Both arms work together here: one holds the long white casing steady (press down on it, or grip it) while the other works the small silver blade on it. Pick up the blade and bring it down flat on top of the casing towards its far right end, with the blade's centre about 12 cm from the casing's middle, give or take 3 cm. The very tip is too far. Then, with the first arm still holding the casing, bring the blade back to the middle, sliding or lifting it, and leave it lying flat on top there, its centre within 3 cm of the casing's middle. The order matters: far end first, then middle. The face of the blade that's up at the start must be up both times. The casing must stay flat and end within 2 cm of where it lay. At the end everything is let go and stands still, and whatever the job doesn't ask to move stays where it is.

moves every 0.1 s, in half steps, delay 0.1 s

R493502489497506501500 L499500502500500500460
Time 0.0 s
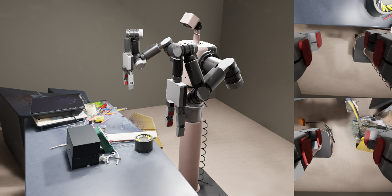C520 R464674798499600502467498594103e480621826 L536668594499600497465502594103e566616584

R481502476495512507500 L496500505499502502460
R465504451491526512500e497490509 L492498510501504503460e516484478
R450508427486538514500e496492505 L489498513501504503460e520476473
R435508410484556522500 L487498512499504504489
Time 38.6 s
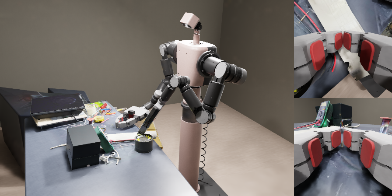C520 R452702680442505419419502559012e540672811 L489702645453586518537500593013e576655606

R501496485
R500498483
R501496479498498499500
R500492477500496500500
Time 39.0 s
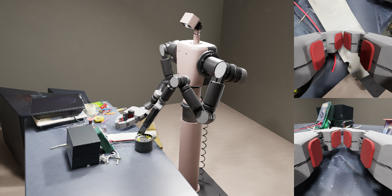C520 R452701676442505418418503558012e539671809 L489702645453586518537500593013e576655606

R501490475
R500490477498498499500
R501490475e484496486
R501490475500496500500
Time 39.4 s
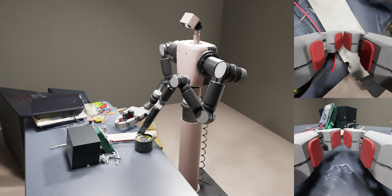C520 R452699671444505417417503556012e537671806 L489702645453586518537500593013e576655606

R501492475
R501490475500498500500
R501492475500496500500
R500494477
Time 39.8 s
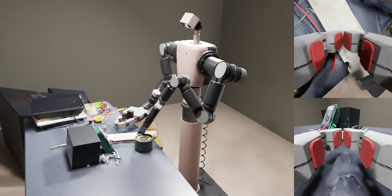C520 R452697665447505416416503554012e534669802 L489702645453586518537500593013e576655606

R501494475
R501494473500498500500
R501498475500496500500
R501498475
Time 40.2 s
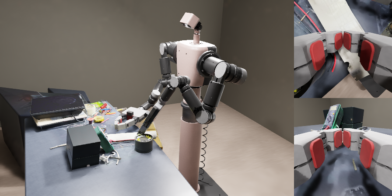C520 R453697660448505415415503552012e531668798 L489702645453586518537500593013e576655606

R501498475500496500500
R501498475e470486483
R501500475501498503500
R503500474501496503500
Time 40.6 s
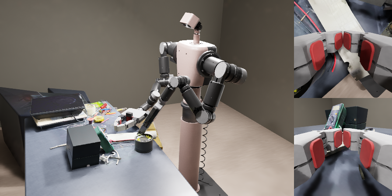C520 R453697655450505414414503551012e526665794 L489702645453586518537500593013e576655606

R503498475
R500498477
R501498479500498500500
R501498479
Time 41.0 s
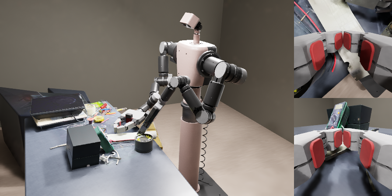C520 R453697650451505413413503549012e522662789 L489702645453586518537500593013e576655606

R501500485500498500500
R502498488
R499500496
R499498496
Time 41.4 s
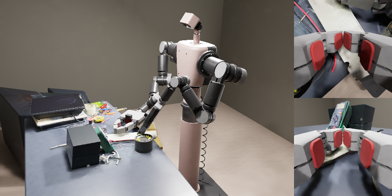C520 R453697648452505412412503548012e521659786 L489702645453586518537500593013e576655606

hold
hold
hold
hold
R500498513500500500540
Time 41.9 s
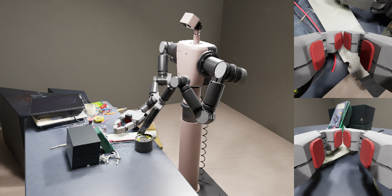C520 R453697647452505412412503548012e521659786 L489702645453586518537500593013e576655606

R498496523500500500540
R494496545500502500540
R495496560500502500540
R494502568499502497537
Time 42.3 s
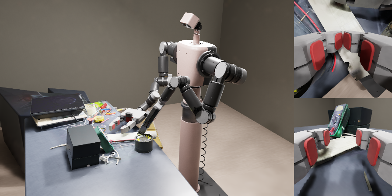C520 R453696653452505412412502548078e523664794 L489702645453586518537500593013e576655606

R494506568498502499519
R494512564500502500505
R497516556e515512548
R496512539
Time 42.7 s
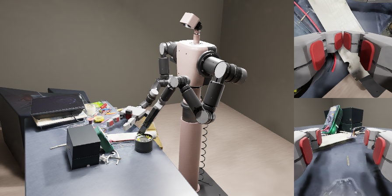C520 R452697667451505413413504549106e527669806 L489702645453586518537500593013e576655606

R498512523
R498508510
hold
hold
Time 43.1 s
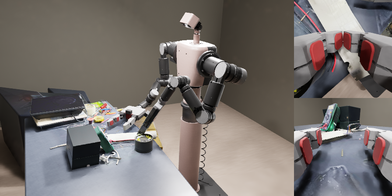C520 R451699671451505413413504549106e527670811 L489702645453586518537500593013e576655606

hold
hold
R501504503500502500460
R505508504500502500460
R507514505502502501463
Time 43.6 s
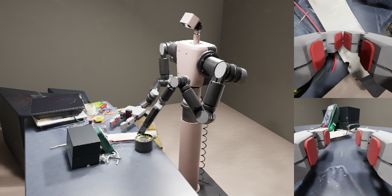C520 R451699672450505413414504550062e527670811 L489702645453586518537500593013e576655606

R507516505502500501470
R503516503500500500510
R500516500
R501516498
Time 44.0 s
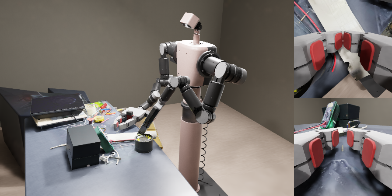C520 R452702672449505414414504551025e527670811 L489702645453586518537500593013e576655606

R500514500
R500514500
R501512498
R501510498e510502491
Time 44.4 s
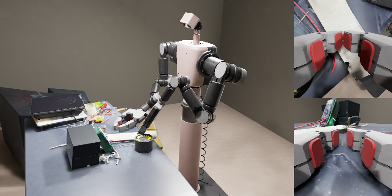C520 R452705673449505414414503551026e525669809 L489702645453586518537500593013e576655606

R500508500e512502491
R500504500
hold
hold
